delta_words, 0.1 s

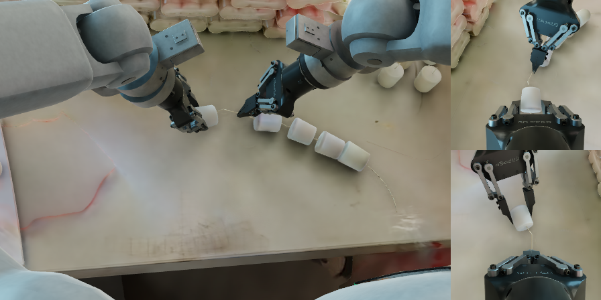R 159 834 467, -46 89 2, 3 0 100, 0. L 92 828 451, 47 86 18, 36 0 -93, 37. Camera 861, 14 89 43, 99 -16 0

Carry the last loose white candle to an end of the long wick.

R right 0 close 1 L right 4 up 1 away 12 cw 8 tipleft 3 close 10
